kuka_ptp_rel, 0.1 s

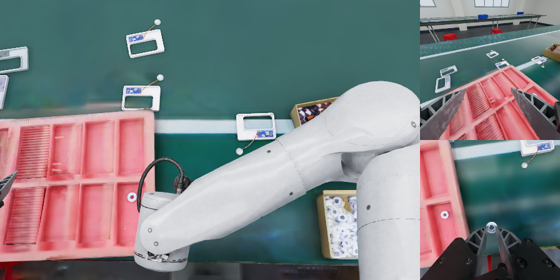R joints -17 -80 -21 -121 146 -36 -86, 200 40 88, 20 -4 -98, -14 -99 1, 13. L joints 12 41 25 -121 -61 -4 -27, 262 386 196, 75 -35 -56, -41 -91 1, 83. Camera 119 -15 831, 30 0 -95, 1 -100 0

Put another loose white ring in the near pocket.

R: PTP_REL {A1 1.50, A2 -5.09, A3 -0.53, A4 4.63, A5 2.30, A6 4.71, A7 2.02}
R: GRIP(0.0)
